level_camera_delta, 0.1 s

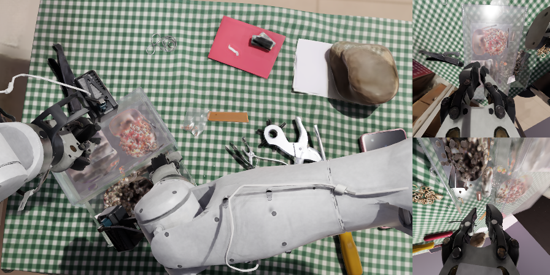R -61 864 90, -12 92 37, -49 -38 79, 20. L -190 836 140, 34 90 26, 59 1 -80, 0. Camera 941, 0 99 17, 100 0 0

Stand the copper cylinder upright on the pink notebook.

R497508500501499499499 L499503497499500501500
